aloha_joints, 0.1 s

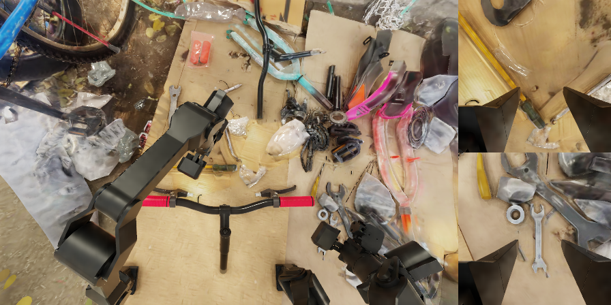R joints -61 56 29 -48 -9 -29, 111 -375 46, 27 -15 -95, -51 -86 -1, 58. L joints -31 125 103 -66 -1 -93, 366 11 53, 3 0 -100, 88 -47 3, 58. Camera 216 -35 637, 24 -4 -97, 0 -100 4
[-0.535, 2.184, 1.791, -1.151, -0.010, -1.627, 0.67, -1.066, 0.974, 0.510, -0.838, -0.164, -0.510, 0.67]

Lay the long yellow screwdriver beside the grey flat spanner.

[-0.584, 2.197, 1.807, -1.190, -0.011, -1.846, 0.67, -1.066, 0.974, 0.510, -0.838, -0.164, -0.510, 0.67]
